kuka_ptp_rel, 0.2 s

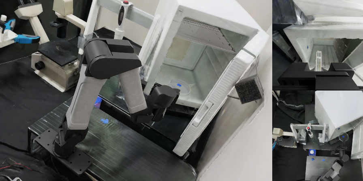R joints -39 97 33 58 -50 -94, 399 -192 164, 98 19 -7, 7 0 100, 18. Camera -374 -297 685, 75 26 -60, 51 -82 27

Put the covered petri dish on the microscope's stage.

PTP_REL {A1 -0.27, A2 -17.48, A3 -6.37, A4 -11.45, A5 2.05, A6 -0.19}
GRIP(12.7)
